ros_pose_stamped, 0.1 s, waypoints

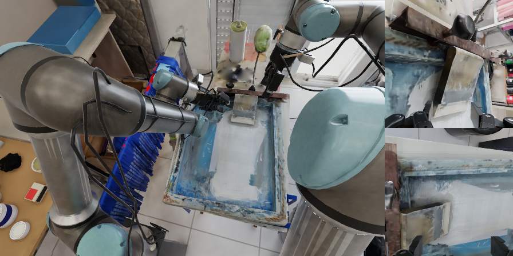R 611 -56 176, -31 27 -91, -95 -8 30, 88. L 585 79 78, 22 -71 -67, -3 -69 72, 53. Camera 75 0 752, 48 24 -84, 25 -96 -13
right_pose: {position: {x: 0.6105, y: -0.0561, z: 0.1761}, orientation: {x: 0.704, y: -0.679, z: -0.209, w: 0.012}}
right_gripper: {position: 0.0876}
left_pose: {position: {x: 0.5853, y: 0.0789, z: 0.0783}, orientation: {x: 0.914, y: 0.030, z: 0.110, w: 0.390}}
left_gripper: {position: 0.0533}

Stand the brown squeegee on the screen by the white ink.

right_pose: {position: {x: 0.6104, y: -0.0557, z: 0.1764}, orientation: {x: 0.706, y: -0.676, z: -0.208, w: 0.012}}
left_pose: {position: {x: 0.6310, y: 0.0798, z: 0.0676}, orientation: {x: 0.856, y: -0.006, z: 0.128, w: 0.501}}
left_gripper: {position: 0.0529}
